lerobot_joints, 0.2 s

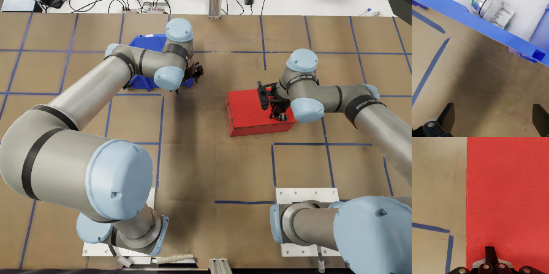R joints 92 -91 123 -117 -90 -95, 390 -222 125, -10 -1 -99, 99 13 -10, 0. L joints -103 -106 -104 -60 91 -44, 513 123 132, 0 1 -100, 53 -85 -1, 87. Camera 28 52 959, 31 -1 -95, 0 -100 1
{"right_j1.pos": 92.0, "right_j2.pos": -91.3, "right_j3.pos": 123.5, "right_j4.pos": -117.2, "right_j5.pos": -90.3, "right_j6.pos": -95.5, "right_grip.pos": 0, "left_j1.pos": -102.8, "left_j2.pos": -105.6, "left_j3.pos": -104.0, "left_j4.pos": -60.3, "left_j5.pos": 90.9, "left_j6.pos": -44.4, "left_grip.pos": 99}

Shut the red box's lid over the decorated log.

{"right_j1.pos": 92.0, "right_j2.pos": -91.0, "right_j3.pos": 124.1, "right_j4.pos": -118.4, "right_j5.pos": -90.2, "right_j6.pos": -95.5, "right_grip.pos": 0, "left_j1.pos": -102.8, "left_j2.pos": -105.6, "left_j3.pos": -104.0, "left_j4.pos": -60.3, "left_j5.pos": 90.9, "left_j6.pos": -44.4, "left_grip.pos": 100}
